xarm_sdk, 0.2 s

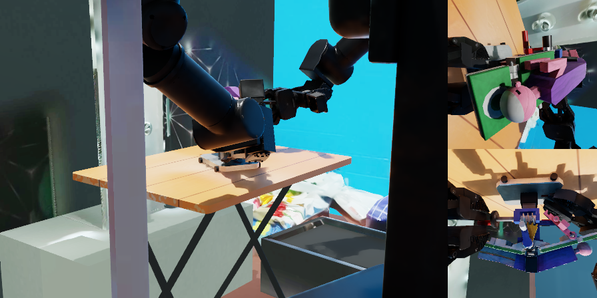R 443 -59 101, 20 95 -24, 5 23 97, 8. L 323 34 32, 80 -43 -40, -47 -88 0, 20. Camera -696 858 311, 78 -60 -20, -61 -79 0
right.set_servo_cartesian([442.7, -58.7, 101.4, 103.7, 0.0, 167.8])
right.set_gripper_position(86)
left.set_servo_cartesian([322.7, 34.0, 31.5, 179.9, -66.1, -28.2])
left.set_gripper_position(210)

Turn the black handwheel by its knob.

right.set_servo_cartesian([440.1, -61.1, 101.5, 103.7, 0.0, 166.4])
right.set_gripper_position(0)
left.set_servo_cartesian([318.8, 36.2, 24.1, 180.7, -65.1, -29.1])
left.set_gripper_position(207)
